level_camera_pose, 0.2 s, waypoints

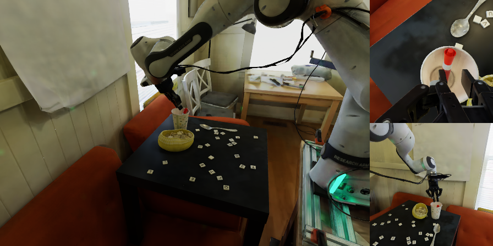R -28 380 892, 45 86 25, 50 -1 -87, 27. Camera 520, 0 47 88, 100 -1 0
R493595473545586525550499413027

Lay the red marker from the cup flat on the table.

R495601474544586524548500412027
